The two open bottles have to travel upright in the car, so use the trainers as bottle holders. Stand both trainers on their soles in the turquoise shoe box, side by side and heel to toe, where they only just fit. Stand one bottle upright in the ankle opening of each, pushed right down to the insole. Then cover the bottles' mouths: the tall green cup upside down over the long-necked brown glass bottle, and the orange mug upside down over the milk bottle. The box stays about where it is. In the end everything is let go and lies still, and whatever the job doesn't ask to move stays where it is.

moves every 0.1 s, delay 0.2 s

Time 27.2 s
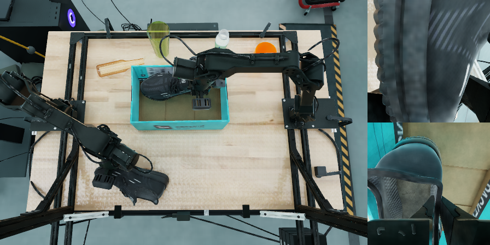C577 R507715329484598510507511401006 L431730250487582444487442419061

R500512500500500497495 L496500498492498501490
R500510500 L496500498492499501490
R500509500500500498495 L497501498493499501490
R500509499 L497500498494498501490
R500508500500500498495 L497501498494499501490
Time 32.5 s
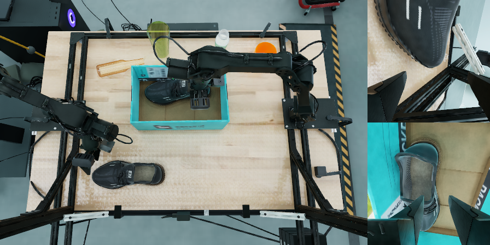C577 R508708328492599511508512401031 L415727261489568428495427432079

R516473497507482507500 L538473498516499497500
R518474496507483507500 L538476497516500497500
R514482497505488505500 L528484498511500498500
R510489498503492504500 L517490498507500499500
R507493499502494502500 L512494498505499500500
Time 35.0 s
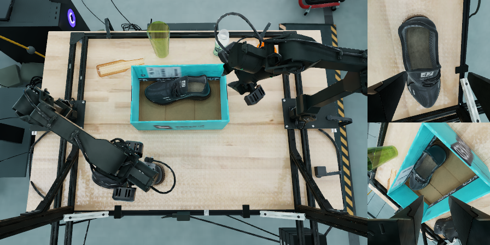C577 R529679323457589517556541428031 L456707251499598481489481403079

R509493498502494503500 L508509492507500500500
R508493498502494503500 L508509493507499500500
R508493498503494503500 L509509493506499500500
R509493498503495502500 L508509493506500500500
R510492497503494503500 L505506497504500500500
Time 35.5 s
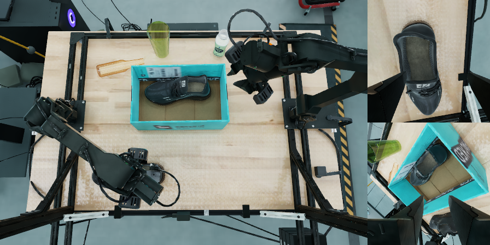C577 R534676322451586516561547436031 L460711247499600491489491401079

R511492497503493504500 L502503500
R512492497503492504500
R512492497503493503500
R509493498503494503500
R508494497503494503500
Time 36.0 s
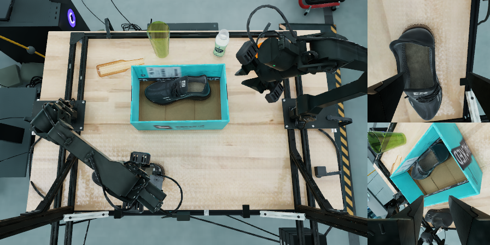C577 R538672321445582515564553445031 L462712246499600494488494401079

R509494497503494503500
R509493497503494503500
R508494497502495502500
R507495497502495502500
R507496498502496502500
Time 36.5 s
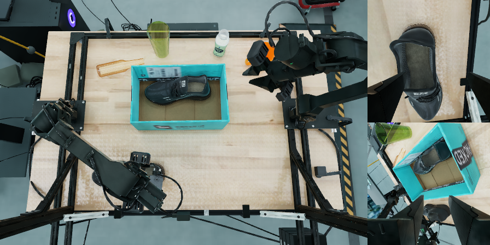C577 R543669320440579513567559454031 L462713246499600494488494401079

R506496499501497502500
R505496499501497502500
R505497498502497502500
R505497498502497502500
R504497498501497501500
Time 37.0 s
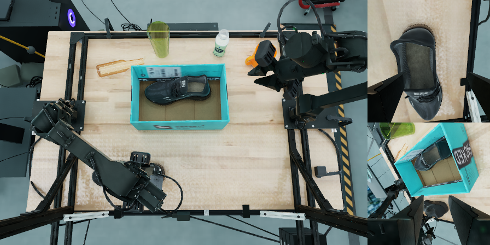C577 R546667319436576511567562460031 L462712246499600495488495401079

R504498499501498501500
R504498499501498501500
R504497498501497502500
R503497499501497501500
R503498499501498501500
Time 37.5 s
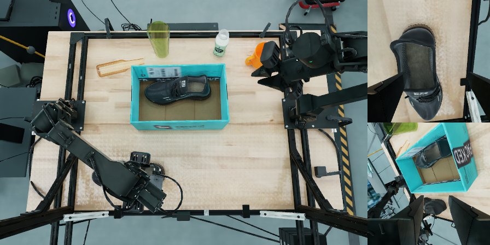C577 R548666318434575510567564464031 L462712246499600495488495401079

R504497498501498501500
R504498498501498501500
R504497499501498502500
R504497499501497502500
R503498499
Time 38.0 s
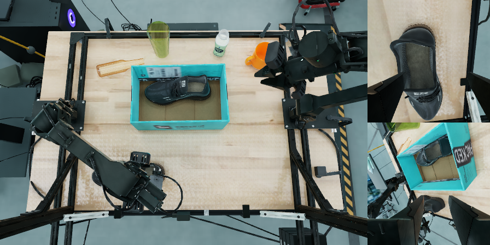C577 R550664318432573509567567468031 L462712246499600495488495401079

R501499499
hold
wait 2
L500516499501498503500
L500546498502493508500
L498556500502492510500
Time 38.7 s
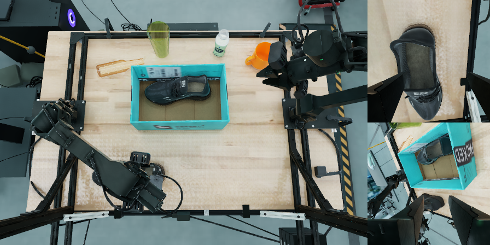C577 R551664317431572508567568470031 L462713246499600495489495401079

L498533501501495506500
L499508500
hold
hold
hold
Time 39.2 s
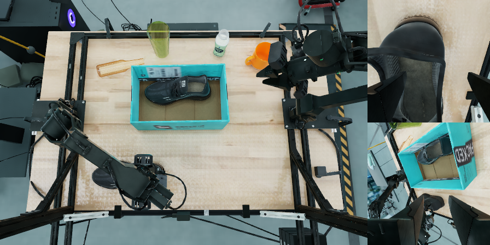C577 R551664317431572508567568470031 L461728246491600497497497400079

hold
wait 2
L500500500500500500460
L500500500500500500460
L500500500500500500460
L500500500500500500460
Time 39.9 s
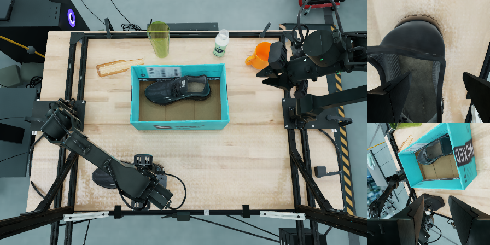C577 R551664317431572508567568470031 L461728246491600497497497400057

L500500500500500500465
L500500500500500500482
L500500500500500500495
L500500501500500500495
L500500500500500500495
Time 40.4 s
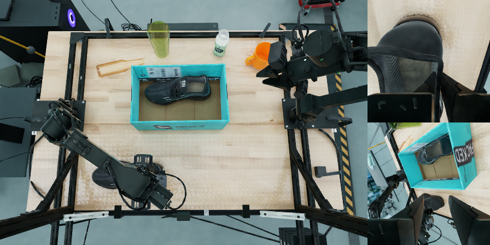C577 R551664317431572508567568470031 L461728246491600497497497400006

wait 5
L500484501500499500495
L501467502499497499495
L503457506496492496495
L506456508494489494495
L507458510493487493495
L506457509493487493495
L507457509493487493495
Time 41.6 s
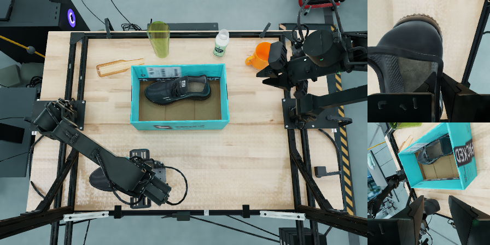C577 R551664317431572508567568470031 L463712248497600491508491401006

L507456509492487493495
L507456509492487492495
L506457509493487493495
L506457509493487493495
L507456509493487493495
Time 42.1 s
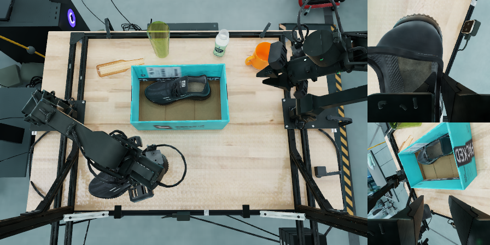C577 R551664317431572508567568470031 L467690253513597480528477407006

L504473506491473501495
L501491502489460509495
L500501500487454513495
L499500499487455513495
L500499500487455513495
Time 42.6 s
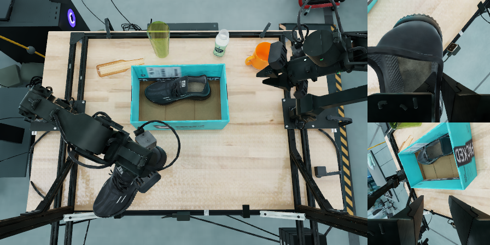C577 R551664317431572508567568470031 L469678256522594476573467441006

L500499500487454513495
L500499500488454513495
L500499500488455513495
L500499499492473507495
L500499499497491502495
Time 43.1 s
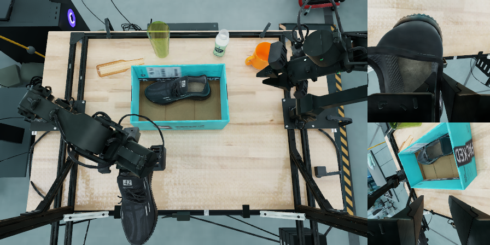C577 R551664317431572508567568470031 L468678256522595476597480511006

hold
hold
hold
hold
L504501507499496500495
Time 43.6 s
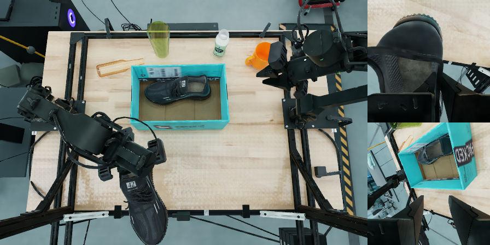C577 R551664317431572508567568470031 L468677256522594476595485527006

L513503526498484503495
L523507551496469506495
L527510574494456508495
L524512589493449508495
L517512597492445508495
L507512596491446507495
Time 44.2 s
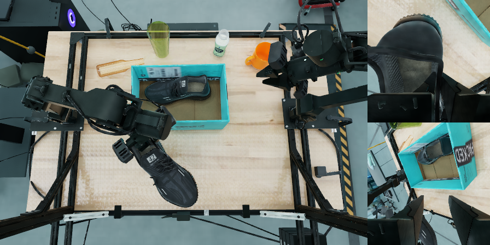C577 R551664317431572508567568470031 L477681279525595482573494568006

L498511585491451506495
L494508566493462504495
L494505540496477502495
L497502516498491501495
L499500502
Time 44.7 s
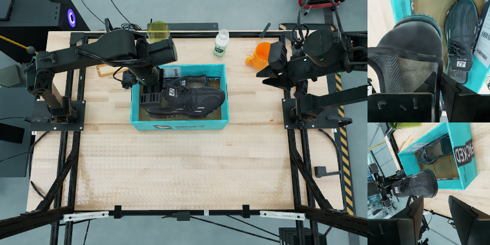C577 R551664317431572508567568470031 L479686321526596492496510599006

hold
hold
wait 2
L501506500
L501512499500500501495
L500516499
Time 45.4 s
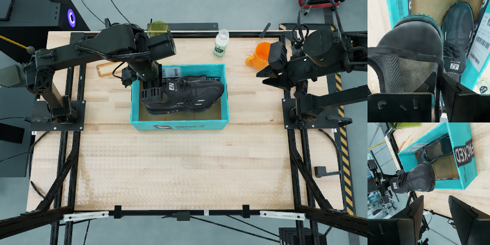C577 R551664317431572508567568470031 L479686322526596491495510599006

L501514499499500501495
L501515499499500502495
L500511499
L500512500
L501514499499500501495
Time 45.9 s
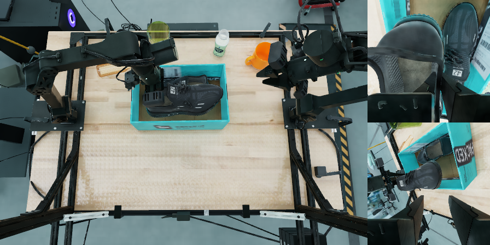C577 R551664317431572508567568470031 L479694321523597490495511599006

L501515499
L500515499499500502495
L500515499
L501512500
L501513500500500502495
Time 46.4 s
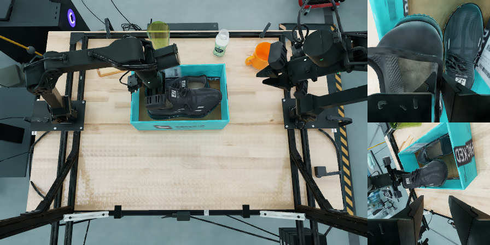C577 R551664317431572508567568470031 L479700321521597489495512599006

L500513499
L499515499499500502495
L500516500
L501515501500500501495
L500512500
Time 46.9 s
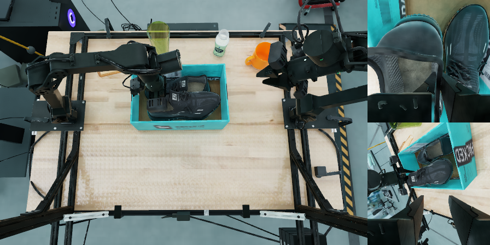C577 R551664317431572508567568470031 L479707320519598489495513599006

L500512499500500502495
L499514500
L499515500
L499514500500500502495
L500512500
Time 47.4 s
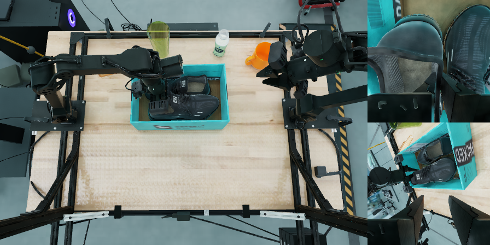C577 R551664317431572508567568470031 L479713320517598488495513599006

L500511500
L500509500
L500508500500500501495
L499508500
L500507500
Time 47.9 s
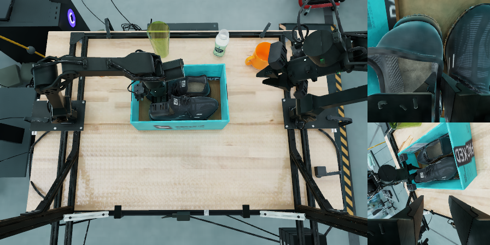C577 R551664317431572508567568470031 L480719320515598488495513599006

L500507500500500501495
L500506500
L499506500
L500505500500500501495
L500505500
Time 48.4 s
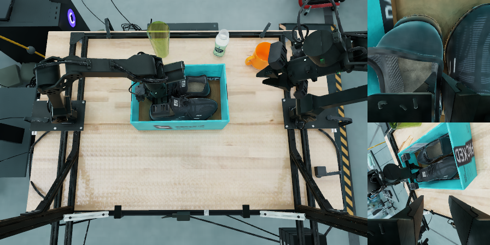C577 R551664317431572508567568470031 L479722320514598488495513599006

L500505500
L499505500
L499506500501500501495
L500506500
L499505500
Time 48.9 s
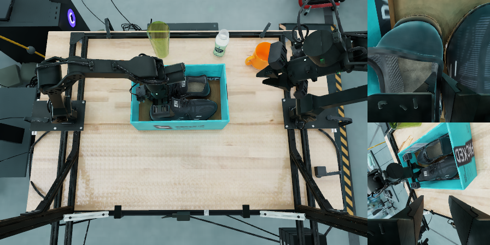C577 R551664317431572508567568470031 L479724320513598488495513599006

L499505500500500501495
L500505500
L500503500
hold
hold
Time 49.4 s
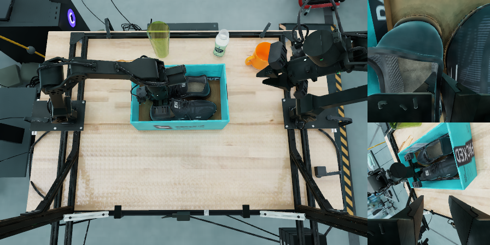C577 R551664317431572508567568470031 L479727320512599489495512599006

hold
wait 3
L500500500500500501540
L500500500500500501540
L500500500500500500540
L500501500500500500540
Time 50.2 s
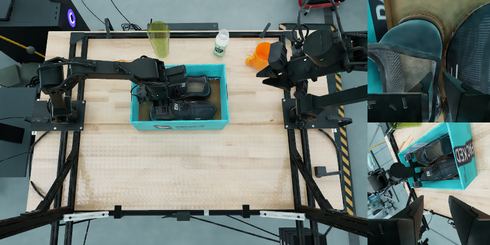C577 R551664317431572508567568470031 L480726320512599489495512599034

L500501500500500500528
L500500500500500500514
hold
hold
hold
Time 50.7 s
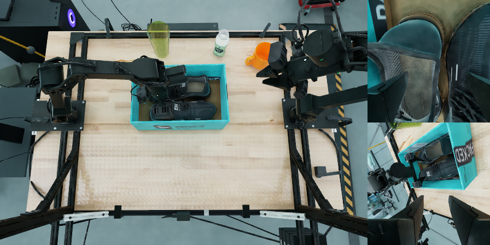C577 R551664317431572508567568470031 L479727320512599489495512599075

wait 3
L498484501
L497467501
L497458502
L498458501
L497461502500501500500
L496462502500502500500
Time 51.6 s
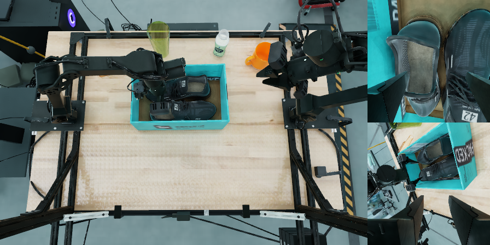C577 R551664317431572508567568470031 L479714320512599489495512599075

L495474505501510499500
L494486507502517498500
L492493509502519497500
L492493510501518497500
L495495506501511498500
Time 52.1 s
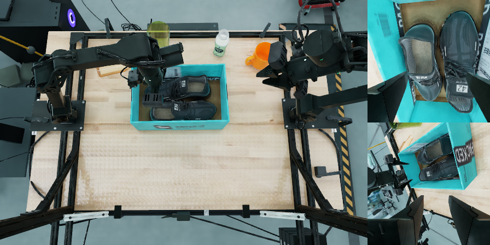C577 R551664317431572508567568470031 L477701323512599488511511599075

L494497507501511498500
L492497509501514498500
L494498509501512498500
L494498508501512499500
L492498510501513498500
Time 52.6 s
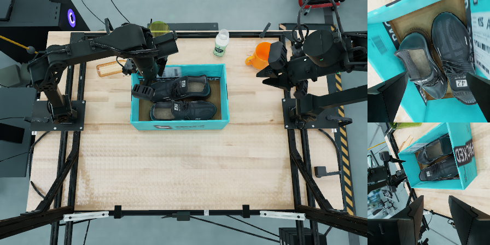C577 R551664317431572508567568470031 L474699328513598486534509593075

L493498510501513498500
L493499509502512498500
L492499510502513498500
L492500510501512498500
L493500509501513498500
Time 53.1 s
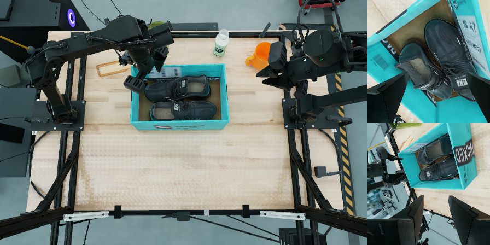C577 R551664317431572508567568470031 L471698332513598485553506584075

L491500510501513499500
L492501510501513499500
L492501510501512498500
L493502509501511498500
L492502508501510499500
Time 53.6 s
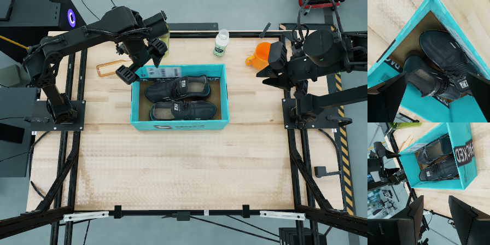C577 R551664317431572508567568470031 L467698338512598483571504570075

L494500507501508499500
L495501506501508499500
L495501506501507499500
L495501506501507499500
L495501505500507499500
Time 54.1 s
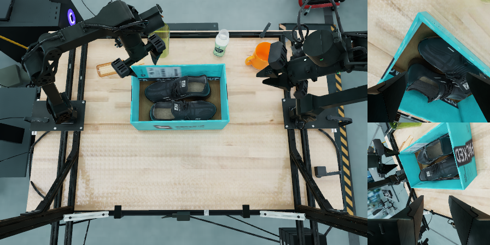C577 R551664317431572508567568470031 L464699342512598482581501558075

L496501504500506499500
L496501504500505500500
L497501503501503500500
L497501504500503500500
L497501504500504500500
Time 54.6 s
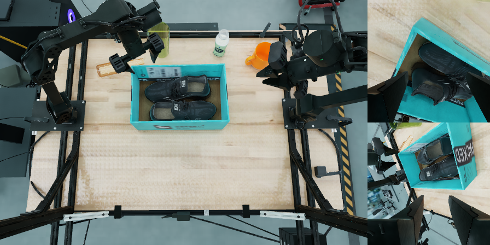C577 R551664317431572508567568470031 L462699344511598481587500550075

L497500504501505499500
L497500503501504499500
L496501503500504499500
L497501504500505499500
L497502504500505500500
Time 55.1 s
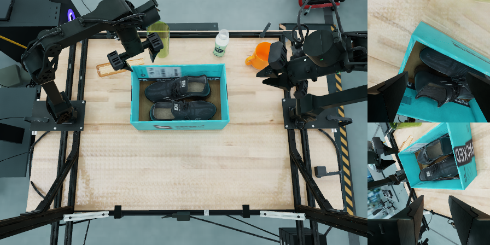C577 R551664317431572508567568470031 L461700346511598481590498544075

L497501503500504500500
L497501503501504500500
L498501502
hold
hold
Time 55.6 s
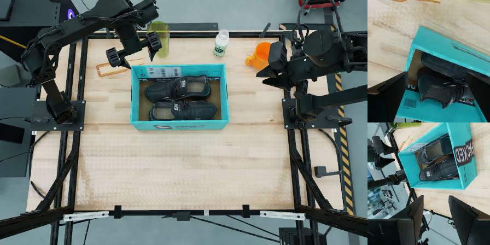C577 R551664317431572508567568470031 L460700348511597480593497537075

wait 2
L496502505500506499500
L493503509501511498500
L491504511501513498500
L491505510501512499500
L491506511501513499500
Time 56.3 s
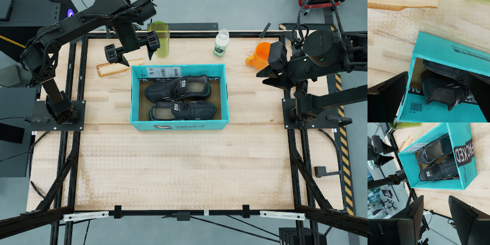C577 R551664317431572508567568470031 L458701350511597480596495528075

L492505510501513498500
L491506510500513498500
L491506510500513498500
L492506510501513499500
L492506508501513499500
